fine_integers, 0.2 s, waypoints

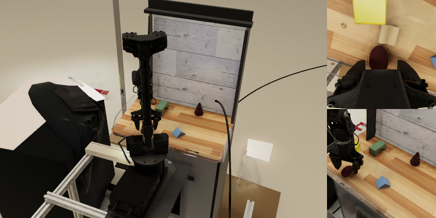R 198 96 37, 0 0 -100, 37 -93 0, 50. Camera -589 -269 723, 76 29 -58, 36 -93 0
19777,9568,3723,30840,5944,73,5025

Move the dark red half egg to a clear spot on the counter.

19521,9881,3353,30777,6002,-39,5094
